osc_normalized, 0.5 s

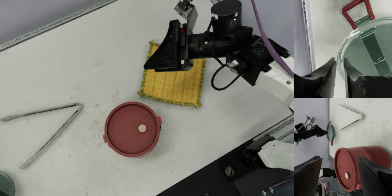R 349 -134 251, 52 77 -37, 5 -46 -89, 60. L 294 516 56, 32 6 -95, 9 -100 -3, 12. Camera 158 2 775, 23 -14 -96, -48 -88 1

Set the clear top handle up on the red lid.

[0.191, 0.317, 0.090, 0.458, -0.036, 0.032, -0.36, 0.037, -0.086, 0.330, -0.080, -0.049, -0.045, 1.00]
